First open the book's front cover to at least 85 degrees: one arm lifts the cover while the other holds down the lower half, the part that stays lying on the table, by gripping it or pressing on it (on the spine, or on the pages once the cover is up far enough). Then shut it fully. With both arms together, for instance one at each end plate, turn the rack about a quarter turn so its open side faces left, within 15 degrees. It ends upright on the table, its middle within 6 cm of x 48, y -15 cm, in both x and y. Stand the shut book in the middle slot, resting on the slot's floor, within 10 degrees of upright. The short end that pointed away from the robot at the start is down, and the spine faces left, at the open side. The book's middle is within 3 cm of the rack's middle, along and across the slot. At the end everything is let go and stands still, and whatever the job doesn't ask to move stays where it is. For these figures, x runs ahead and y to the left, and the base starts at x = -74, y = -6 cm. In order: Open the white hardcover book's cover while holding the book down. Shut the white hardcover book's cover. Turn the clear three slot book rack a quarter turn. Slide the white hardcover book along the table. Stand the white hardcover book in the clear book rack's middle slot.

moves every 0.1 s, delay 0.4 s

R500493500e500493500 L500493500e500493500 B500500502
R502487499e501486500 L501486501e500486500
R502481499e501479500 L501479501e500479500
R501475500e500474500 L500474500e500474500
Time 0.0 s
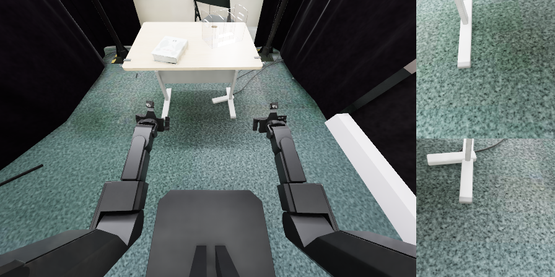C562 R574630352509554584599484499100e580607234 L434631353491554583599516501099e429607235

R501471500e500470500 L500470500e500470500
R501467499e501466500 L500466500e500466500
R501463500e501462500 L501461501e500462500
R500459501e500458500 L500459501e500458500
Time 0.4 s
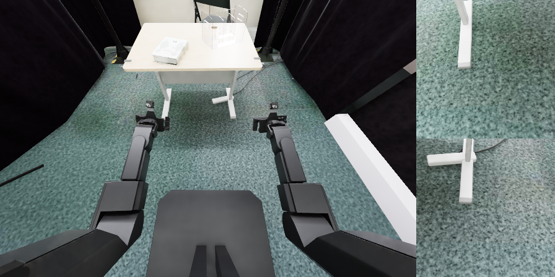C562 R574629352509554584599484499100e580607234 L434630353491554583599516501099e429606235

R501459501e500454500 L500459502e501454500
R502459501e499450499 L501459502e502451500
R501458502e498447499 L502460501e504447499
R501458502e496443499 L501458502e504443499
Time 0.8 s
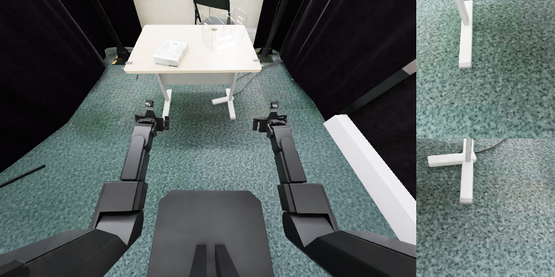C561 R574626353509555583599485499100e580604236 L435626354491555583599516501099e429604237

R502457502e495439499 L501458502e505440499
R502457503e494436499 L501458503e507436499
R502464503e493439499 L502464503e509440499
R501471503e492443498 L502471504e510443499
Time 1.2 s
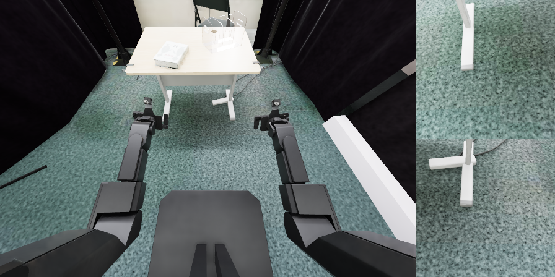C561 R576622352509555583599485499100e583604236 L436622353491556583599516501099e430604237

R501470501e492439497 L501469503e510439499
R501473501e492442497 L501472503e510442499
R501469501e492438497 L501468503e510438499
R501472501e492441497 L501471503e510441499
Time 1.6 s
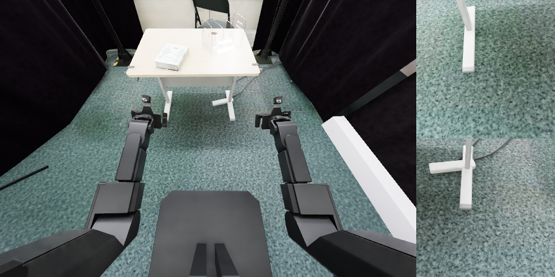C561 R573624351509554584599485499100e581609234 L433625352491555583599516501099e426608235

R501468501e492437497 L501467503e510437499
R501471501e492440497 L501470503e510440499
R501473502e492443497 L501473503e510443499
R502470501e491439497 L501469503e510439499
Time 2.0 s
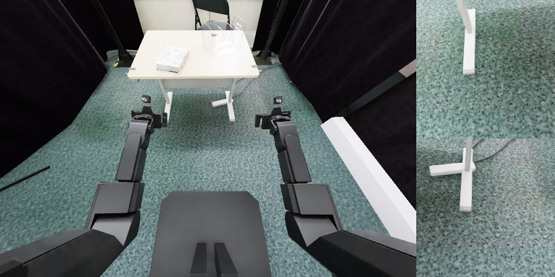C561 R576619352509554584599485499100e584604236 L436620353490555583599516501099e429604236

R502473501e491442497 L501472503e510442499
R502468502e491438497 L501468503e510438499
R502472501e491441497 L501471503e510441499
R502468502e491437497 L501467503e510437499
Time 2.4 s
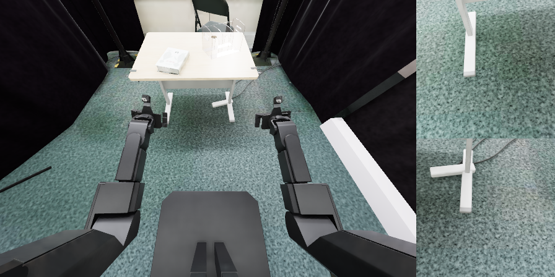C561 R577618353509554584599485499100e585603237 L437620354491555583599516501099e430603237

R502471501e491440497 L501470503e510440499
R502474502e491443497 L501473503e510443499
R502470501e491439497 L501469503e510439499
R502473501e491442497 L501472503e510442499
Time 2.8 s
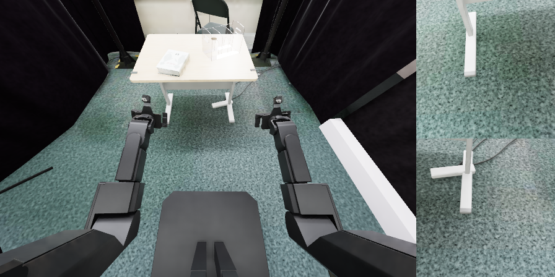C561 R574620352508554584599485500100e583605235 L434621351490555583599516501099e428604235

R502469501e491438497 L501468503e510438499
R502472501e491441497 L501471503e510441499
R502468501e491437497 L501467503e510437499
R502471501e491440497 L501470503e510440499
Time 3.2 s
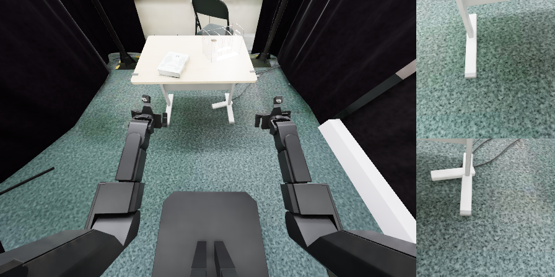C561 R574622353509554584599485500100e583607236 L434623353490555583599516501099e428607236

R502467502e491436497 L501466504e510436499
R502470502e491439497 L501469503e510439499
R502473502e491442497 L501471504e510442499
R502469502e491438497 L501468504e510438499
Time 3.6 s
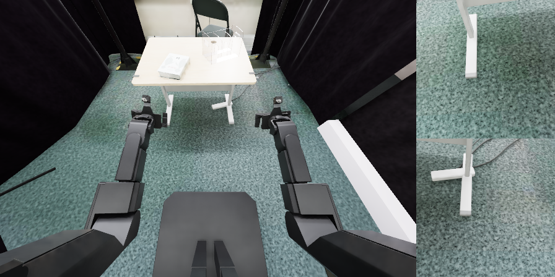C562 R575620349508554584599485500100e584605233 L435622349490555583599516501099e428605233

R502472501e491441497 L501471503e510441499
R502468502e491437497 L501467503e510437499
R503472501e491440497 L501470503e510440499
R502475502e491443497 L501473504e510443499
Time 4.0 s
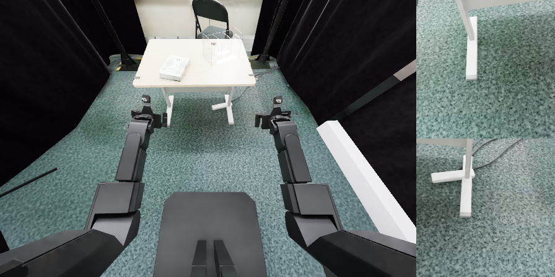C562 R573617346510554584599485498100e580603229 L433619348491555583599516500099e425602231

R503471501e491439497 L501469503e510439499
R502474501e491442497 L501472502e510442499
R502469501e491438497 L501468503e510438499
R502472501e491441497 L501471503e510441499
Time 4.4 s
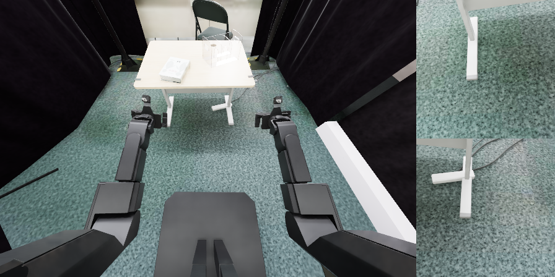C561 R575619354508554584599485500100e585605237 L435621352490555583599516502099e430604236

R502468501e491437497 L501467503e510437499
R502472501e491440497 L501470503e510440499
R502474502e491442497 L501472504e510442499
R502477501e491445497 L501476503e510445499
